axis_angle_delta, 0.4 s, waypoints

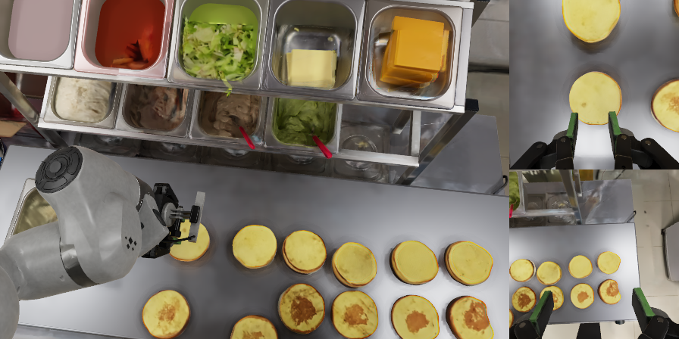R 351 -367 394, 49 -2 -87, -1 -100 2, 91. L 390 177 107, 7 -26 -96, -100 0 -7, 40. Camera 180 -2 926, 40 4 -92, 11 -99 0

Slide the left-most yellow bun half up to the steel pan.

left position: 0.2 -6.8 -1.4; rotation: 0.14 0.03 0.99 2.0; gripper: 5.0
